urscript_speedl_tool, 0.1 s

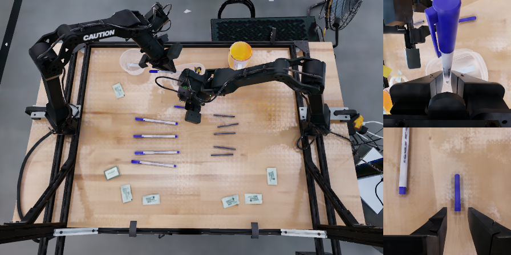R -24 936 395, -46 88 6, 13 0 99, 20. L -76 852 494, 55 78 -30, -78 61 14, 8. Camera 972, -1 95 31, 100 1 0

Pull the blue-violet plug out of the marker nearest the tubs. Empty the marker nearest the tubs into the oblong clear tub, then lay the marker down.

speedl(in_tool([0.000, 0.000, 0.000, 0.00, 0.00, 0.00]), a=5) # right
rq_move(189) # right
speedl(in_tool([-0.023, -0.028, -0.030, 0.13, 0.36, -0.89]), a=5) # left
rq_move(255) # left
